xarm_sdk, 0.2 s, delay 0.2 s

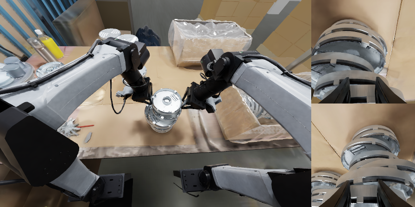R 288 -151 169, 13 37 -92, -96 28 -1, 34. L 317 3 166, -3 -37 -93, 99 -11 1, 33. Camera 52 2 548, 54 -5 -84, -6 -100 3
right.set_servo_cartesian([288.4, -150.6, 168.9, -179.1, 23.2, -106.2])
right.set_gripper_position(291)
left.set_servo_cartesian([317.5, 3.1, 165.6, 179.2, 22.0, 83.6])
left.set_gripper_position(285)

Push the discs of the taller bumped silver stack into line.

right.set_servo_cartesian([286.8, -162.2, 156.5, -180.5, 24.5, -108.5])
right.set_gripper_position(637)
left.set_servo_cartesian([327.1, 26.7, 157.9, 180.3, 24.3, 87.3])
left.set_gripper_position(629)
